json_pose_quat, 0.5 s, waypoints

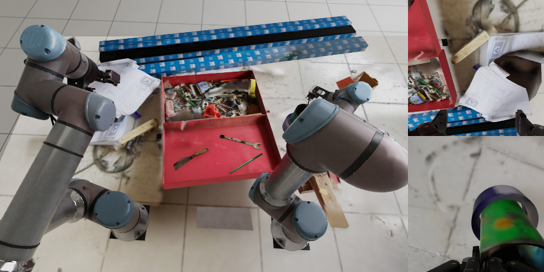R 507 -447 124, 40 11 -91, -33 94 -3, 7. L 371 388 410, 46 2 -89, -1 100 2, 88. Camera -168 24 1023, 50 2 -87, 5 -100 1
{"right": {"position": [0.507, -0.447, 0.124], "rotation": [0.211, -0.166, 0.963, 0.019], "gripper": 0.007}, "left": {"position": [0.371, 0.388, 0.410], "rotation": [0.237, -0.002, 0.971, 0.009], "gripper": 0.088}}

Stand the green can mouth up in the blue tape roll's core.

{"right": {"position": [0.506, -0.447, 0.126], "rotation": [0.204, -0.166, 0.965, 0.020], "gripper": 0.029}}
